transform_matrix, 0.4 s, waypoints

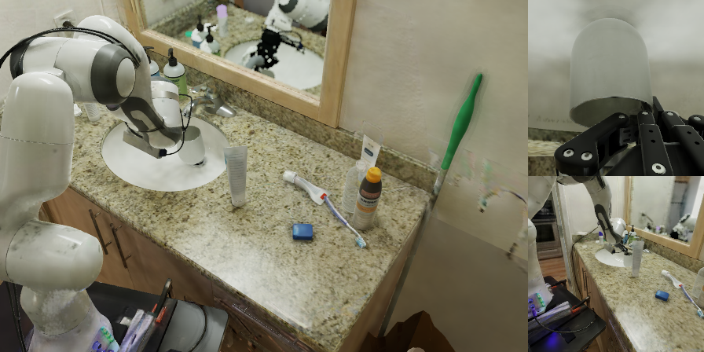R 700 30 -17, 60 -18 -78, 33 94 4, 7. Camera -371 -501 952, 69 16 -71, 23 -97 0
matrix: -0.724 0.332 0.605 0.700 0.282 0.942 -0.179 0.030 -0.629 0.041 -0.776 -0.017; gripper: 0.007

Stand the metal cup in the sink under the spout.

matrix: -0.733 0.298 0.612 0.727 0.267 0.953 -0.144 0.030 -0.626 0.058 -0.778 -0.048; gripper: 0.000
